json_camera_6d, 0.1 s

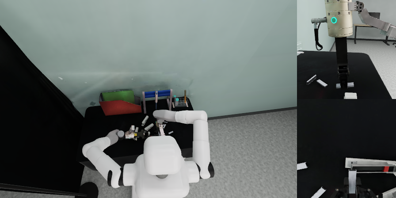R 97 314 1249, 3 68 73, -98 17 -11, 12. L -2 324 1217, 98 -1 21, 14 77 -62, 32. Camera 1247, -2 -62 -79
{"right": {"position": [0.097, 0.314, 1.249], "rotation": [0.199, 0.715, -0.670, -0.980, 0.167, -0.112], "gripper": 0.012}, "left": {"position": [-0.002, 0.324, 1.217], "rotation": [0.156, -0.632, -0.759, 0.137, 0.775, -0.617], "gripper": 0.032}}

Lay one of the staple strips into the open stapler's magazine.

{"right": {"position": [0.093, 0.317, 1.248], "rotation": [0.355, 0.670, -0.651, -0.933, 0.295, -0.205], "gripper": 0.008}, "left": {"position": [-0.001, 0.324, 1.217], "rotation": [0.156, -0.631, -0.760, 0.137, 0.775, -0.617], "gripper": 0.032}}
